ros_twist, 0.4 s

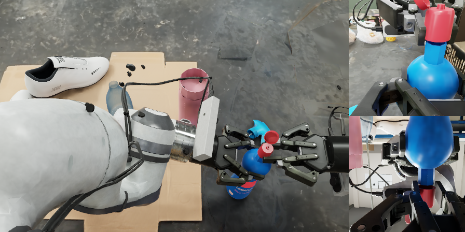R 353 -216 260, 16 97 -16, -99 16 1, 27. L 352 -215 200, -24 -94 -23, -97 25 1, 63. Camera 125 0 855, 49 -4 -87, -8 -100 0

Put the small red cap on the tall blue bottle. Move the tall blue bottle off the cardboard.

right_twist: {linear: {x: 0.000, y: 0.002, z: -0.036}, angular: {x: 0.00, y: 0.00, z: 0.00}}
right_gripper: {position: 0.000}
left_twist: {linear: {x: 0.001, y: 0.000, z: -0.002}, angular: {x: 0.00, y: 0.00, z: 0.00}}
left_gripper: {position: 0.023}
